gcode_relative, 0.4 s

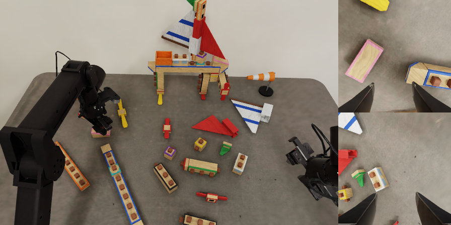R 274 -320 182, 48 2 -87, -74 -53 -42, 44. L 456 247 88, -4 -3 -100, -74 -67 5, 45. Camera 6 11 716, 65 0 -76, 2 -100 1

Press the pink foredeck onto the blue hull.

T1 G91 G1 X0.0 Y0.0 Z0.0 A0.0 B0.0 C0.0 S45.4
T2 G91 G1 X17.7 Y15.7 Z-3.1 A0.9 B-2.0 C-15.8 S45.5
